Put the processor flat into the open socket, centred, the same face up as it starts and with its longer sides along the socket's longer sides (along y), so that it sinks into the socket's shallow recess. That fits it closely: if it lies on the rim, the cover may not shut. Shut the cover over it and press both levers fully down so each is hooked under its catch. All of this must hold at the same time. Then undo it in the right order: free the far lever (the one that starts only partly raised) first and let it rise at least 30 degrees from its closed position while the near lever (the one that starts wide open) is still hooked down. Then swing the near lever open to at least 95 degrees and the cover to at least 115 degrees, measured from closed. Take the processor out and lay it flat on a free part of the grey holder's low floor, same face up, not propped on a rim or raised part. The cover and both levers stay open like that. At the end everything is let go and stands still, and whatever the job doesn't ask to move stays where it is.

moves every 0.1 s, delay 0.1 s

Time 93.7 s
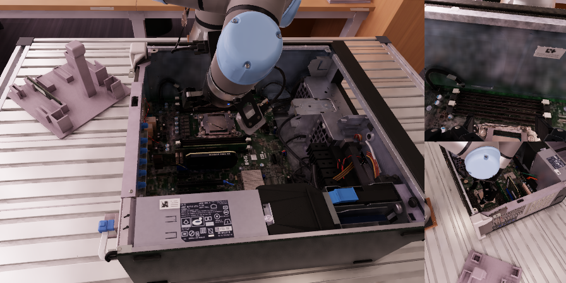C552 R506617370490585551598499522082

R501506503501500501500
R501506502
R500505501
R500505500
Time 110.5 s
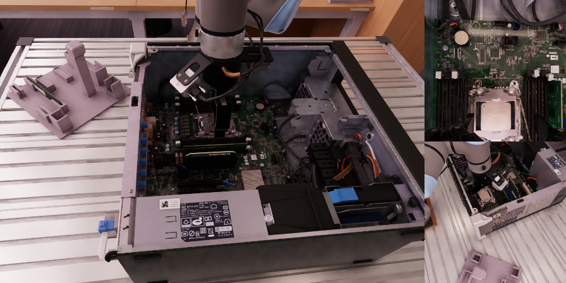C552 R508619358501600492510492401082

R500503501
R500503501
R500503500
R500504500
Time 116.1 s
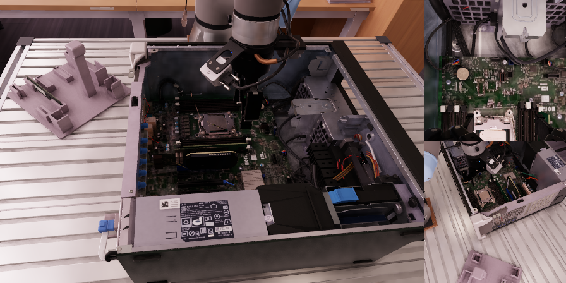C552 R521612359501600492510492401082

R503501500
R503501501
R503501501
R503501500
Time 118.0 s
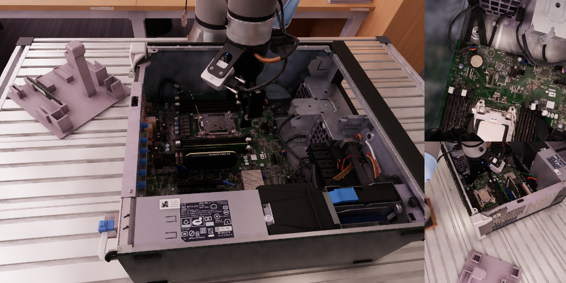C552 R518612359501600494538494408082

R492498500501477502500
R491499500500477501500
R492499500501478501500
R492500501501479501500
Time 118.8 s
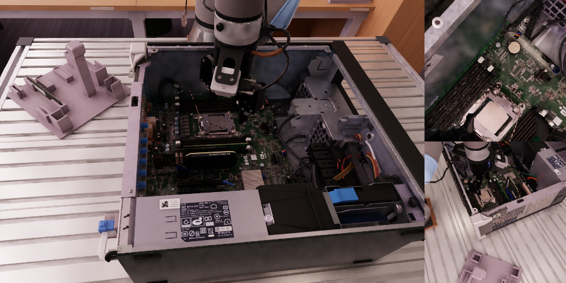C552 R513612359501600496578497438082

R495500500501485501500
R496500501501486501500
R496500501501487500500
R497501501501486500500
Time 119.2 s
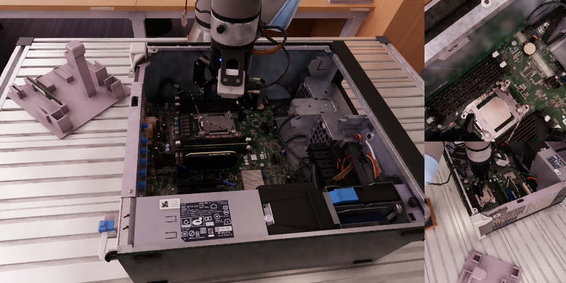C552 R511612360501600497588498452082

R497501500500485500500
R498501501501487500500
R498501501501487500500
R498502501501486501500
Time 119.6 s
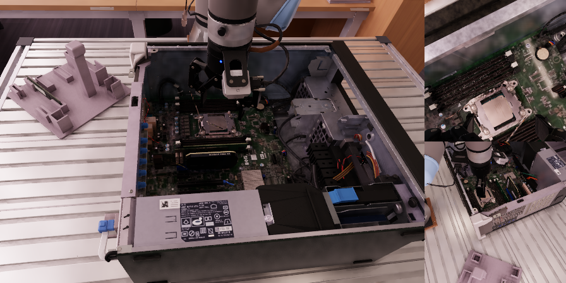C552 R510612360501600498594498465082

R498502501501485501500
R498502500501485500500
R499503501501484500500
R498502501501484500500
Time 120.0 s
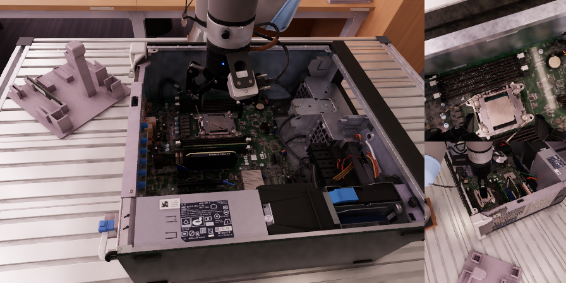C552 R509612360501600499599499484082

R498502501501485500500
R498502501501485500500
R499502501501485500500
R499502501501488501500
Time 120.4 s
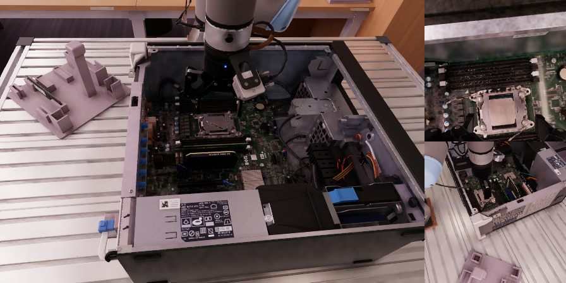C552 R509613360500600500600500505082

R500502501501490500500
R499501500500495500500
hold
hold
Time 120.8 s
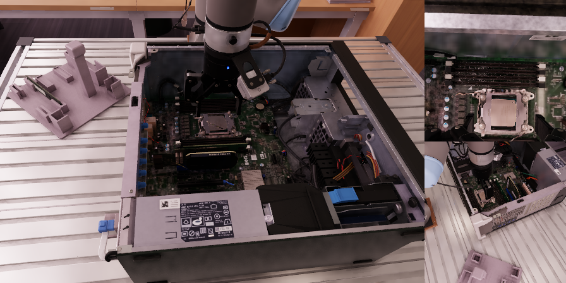C552 R508614360500600500599500512082

hold
hold
R502502500500493500476
R503503499500486500476
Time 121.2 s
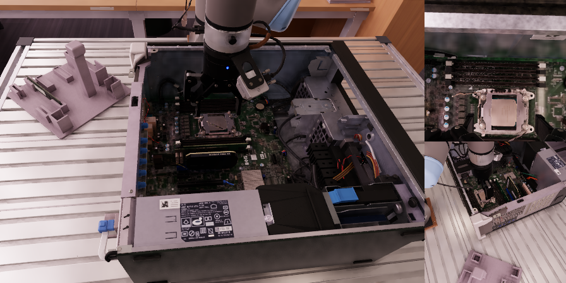C552 R509614360500600500599500516074

R504504499500480500476
R503505499501480500492
R503506499500480500500
R503506499500480500500
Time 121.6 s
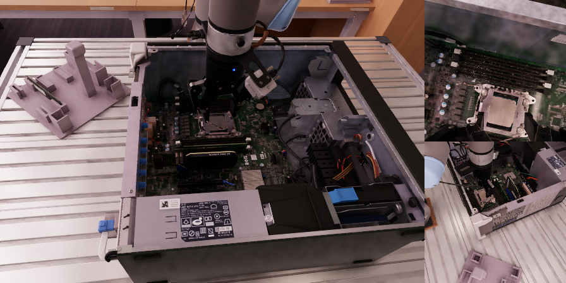C552 R510615359500600500592500540058

R503505499500480500500
R503505499501480500500
R502504500501487500500
R502503499500488500500
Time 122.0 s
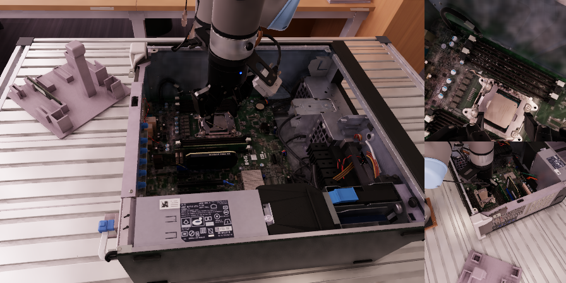C552 R511617359500600500582500558058

R502503499500488500500
R502504499500487500500
R502504500500489500500
R503503499500489500500
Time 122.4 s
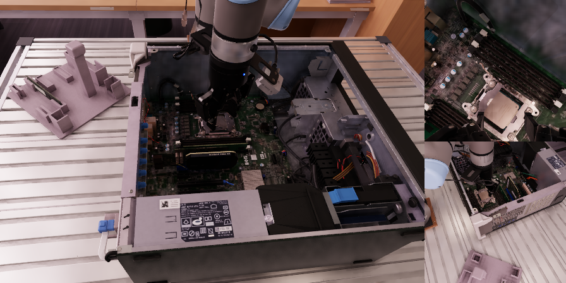C552 R511618359500600501572500569058

R503503498500488500500
R502502497500491500500
R502501496499493499500
R502501496499493499500
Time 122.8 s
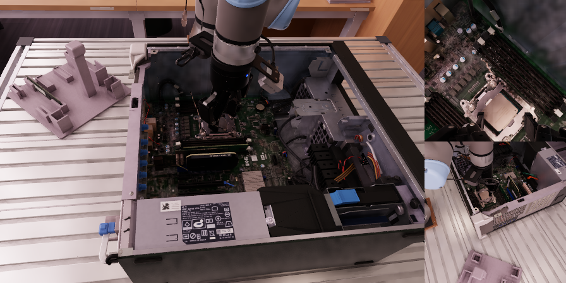C552 R512619359500600501564499577058

R502502496499492499500
R502503497499492500500
R503502498499493500500
R503502498500496500500
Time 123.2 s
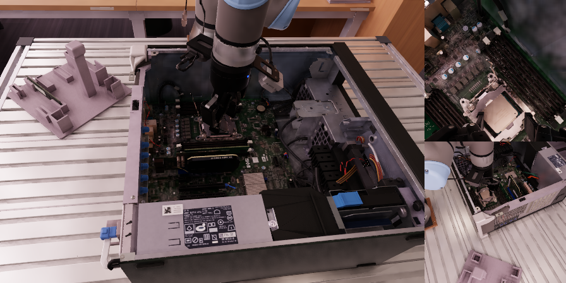C552 R512620359500600501558500582058

R501502498
R500503498
R500502498
R500502498
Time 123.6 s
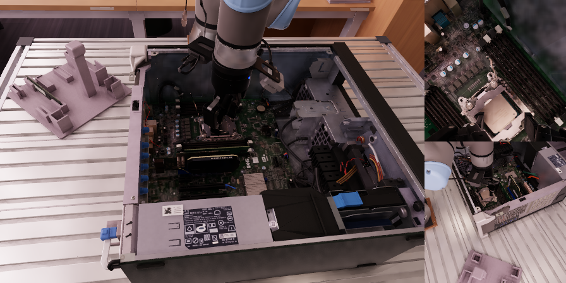C552 R512620359500600501557499582058

R501501498
R501501498
R501500498
R500500498
R500500498
R500500498
R501500498
R501500498
R501500498
R500499498
R500499498
R500499498
R500499498
R500499498499499500460
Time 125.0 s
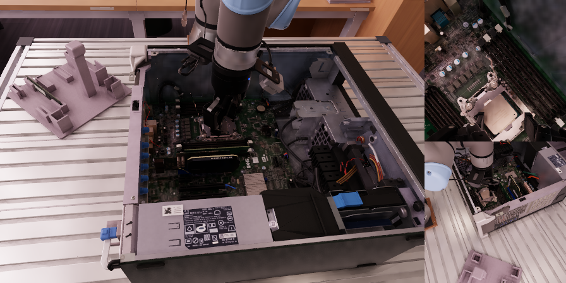C552 R512621359500600501557499582058

R500499498499499500460
R500500498499499500460
R500500500500500500460
R500500500500500500473
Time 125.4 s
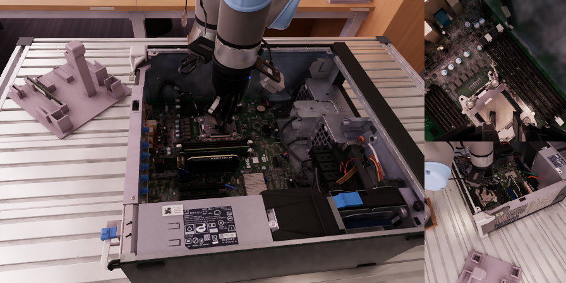C552 R512620359500600500556500583016

R500501500500500500484
R501496503
R500497500
R500497501
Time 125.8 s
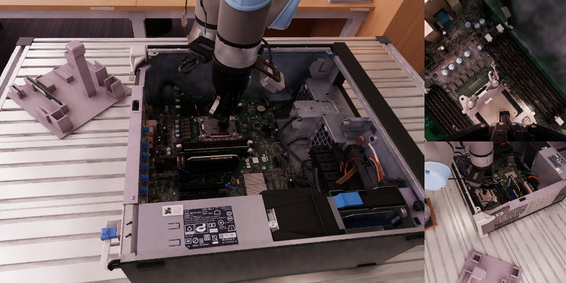C552 R513619359500600501556500583000

hold
hold
R500493500500502500540
R500487500500505500540
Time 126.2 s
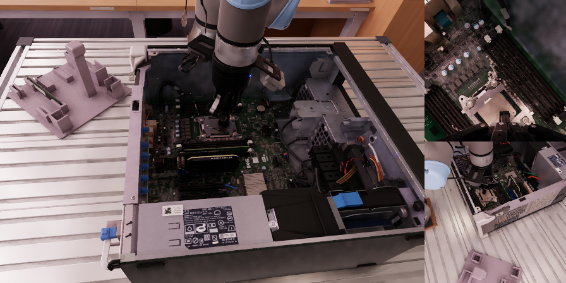C552 R513619359500600501557499582001

R499482499500507500540
R499483499500507500540
R499485499500506500540
R499485499499508500540
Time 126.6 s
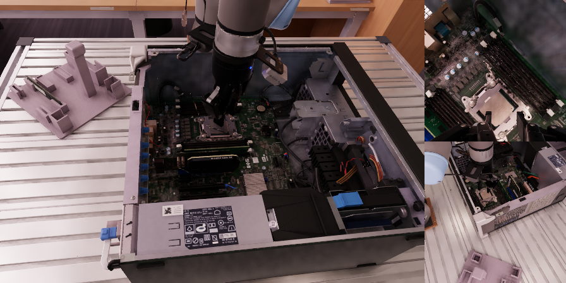C552 R512613359500600501563499577049

R499484499499511500533
R499482499499513500521
R500487500500509500509
R499492499500511500500
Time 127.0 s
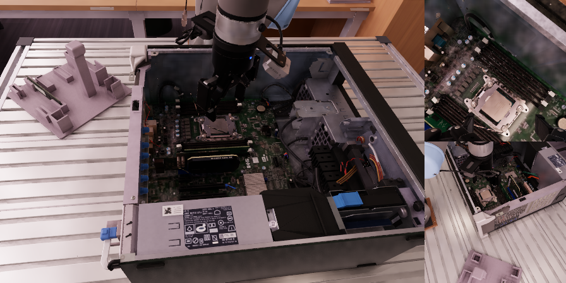C552 R512608359500600500574500567083

R499496499500515500500
R499497499499520500500
R499498499499520500500
R499499499499520500500
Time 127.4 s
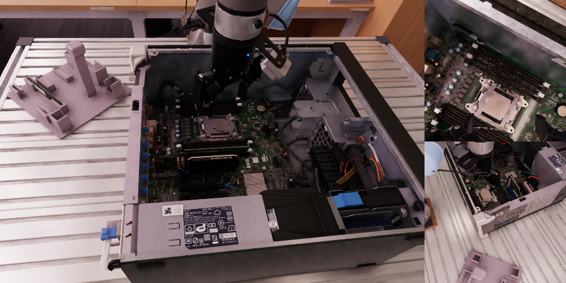C552 R512607359500600500586500552083

R499499499500520499500
R499499499500520499500
R499499499500520499500
R500499499500520500500
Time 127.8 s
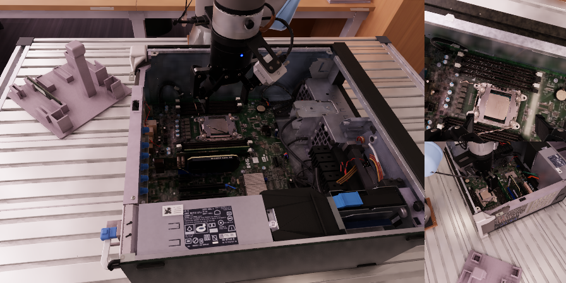C552 R511607358501600500597499525083

R500499499499520500500
R499499499499519500500
R499500499499519500500
R499500499500520500500
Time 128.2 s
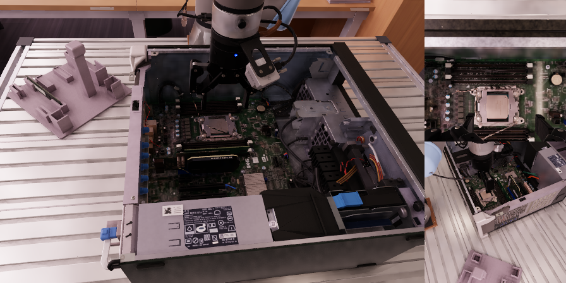C552 R511606358501600499600499501083

R500500499500520500500
R500500499500520499500
R499499499500519499500
R499499499499520500500
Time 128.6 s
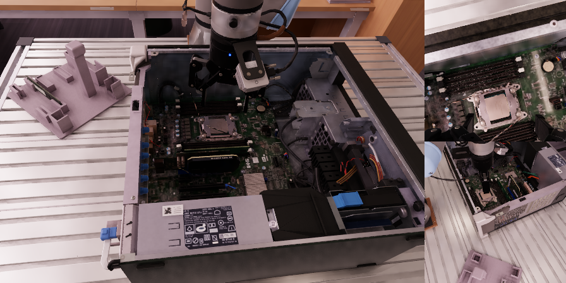C552 R511606358501600498598499479083

R499499499499520500500
R499500498499521500500
R499500499500522499500
R499501499500523499500
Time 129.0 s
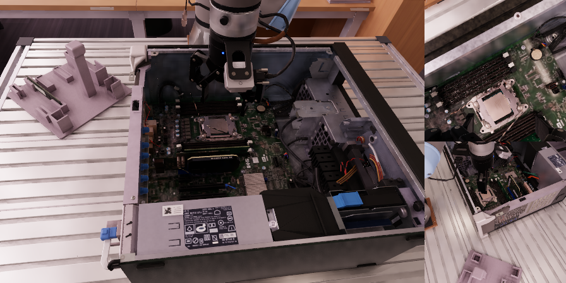C552 R511606357501600497587498451083

R499502499500523499500
R499503499499522499500
R499504499499522499500
R499505499499523499500
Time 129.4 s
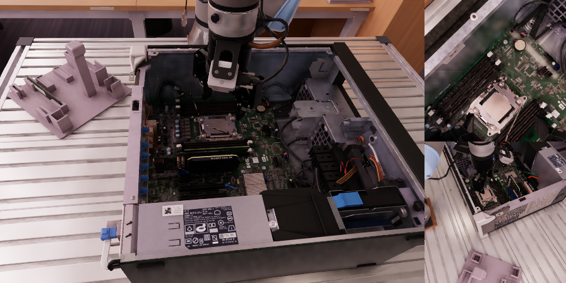C552 R510607357501600496570496429083

R499505499499523499500
R498506499499523498500
R498507500499522498500
R498506499499523498500
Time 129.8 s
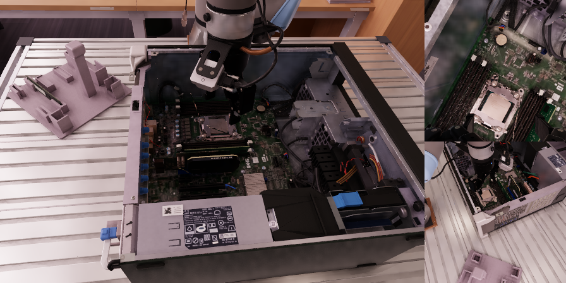C552 R510608356501600494550494414083

R499507499499523499500
R499507499499523498500
R499509499499522498500
R499510500500515498500
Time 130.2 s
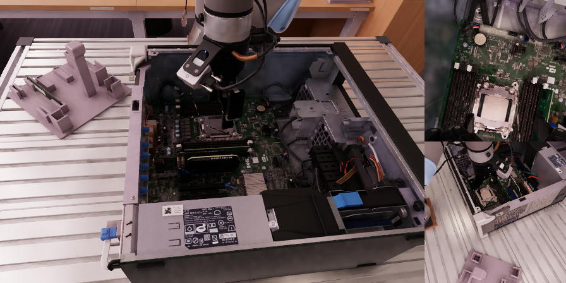C552 R509610356501600492524492403083

R500511500500508499500
R500511501501503500500
R500510500500503500500
R500510501
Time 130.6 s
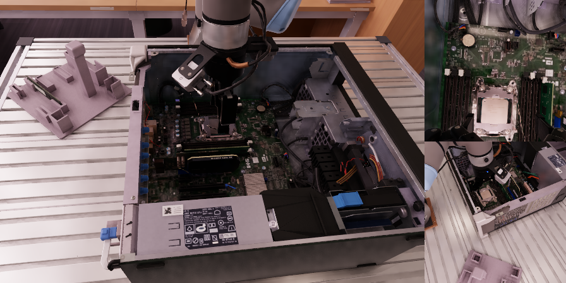C552 R509614356501600492515492402083

R500509501500502500500
R500508501
R500507500500502500500
R501506500500502499500
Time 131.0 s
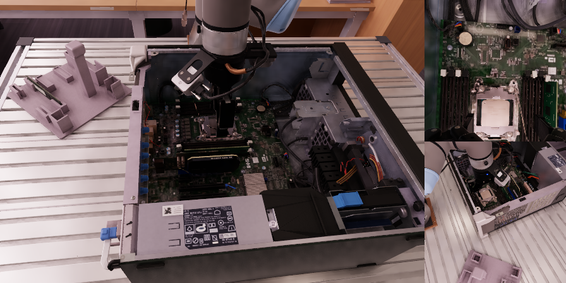C552 R509616356501600491514491401083

R501506500
R500506501
R500506501501501500500
R500505501
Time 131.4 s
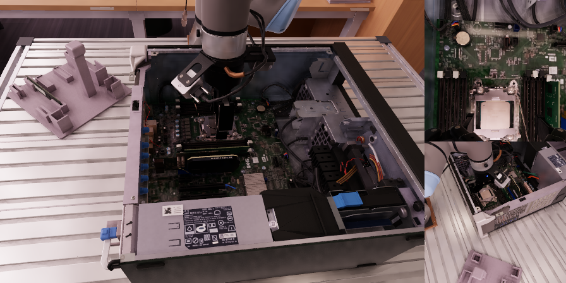C552 R509618356501600491512491401083

R500504500
R500503500
R500503500500501500500
R501504501
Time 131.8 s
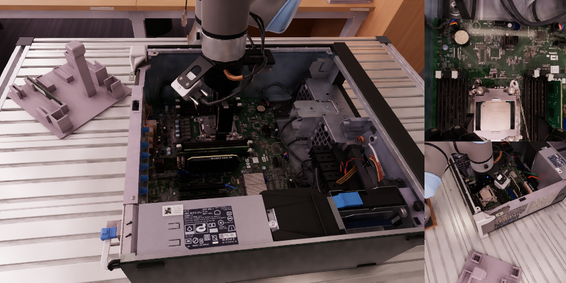C552 R509619356501600492511492401083

R500504501
R501504501
R500504500
R500504500
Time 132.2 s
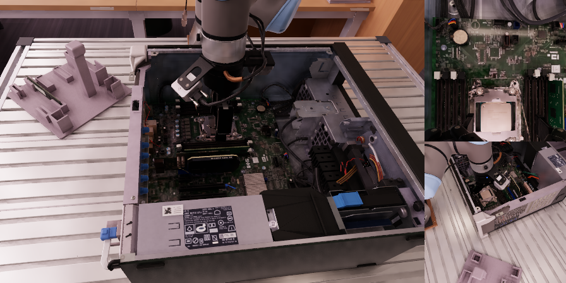C552 R509620355501600491510491401083

R500504501
R500504501
R500504501
R500503501
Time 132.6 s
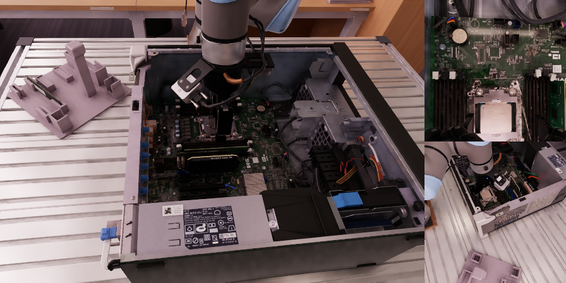C552 R509621355501600491510491401083

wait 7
R500501500
R500503501499500500500
R500504500
R501504499
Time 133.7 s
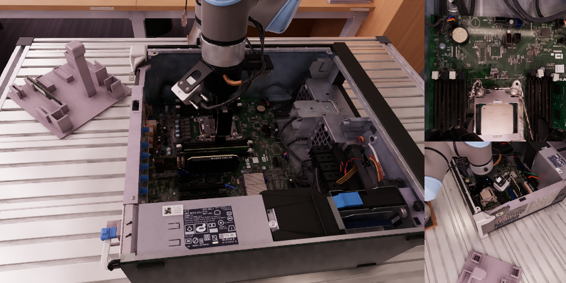C552 R509622356501600491510491401083

R501502498
R501501498
R500500498
R500500498
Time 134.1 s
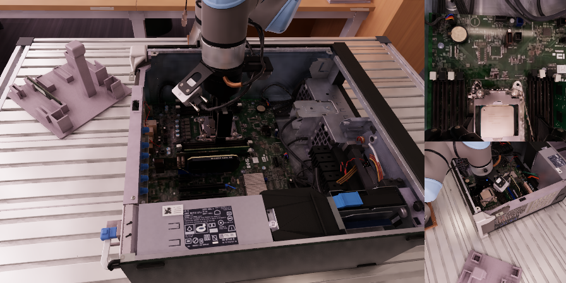C552 R509623356501600491510491401083

R500499498
R501499497
R501499498
R501499498
R501497498
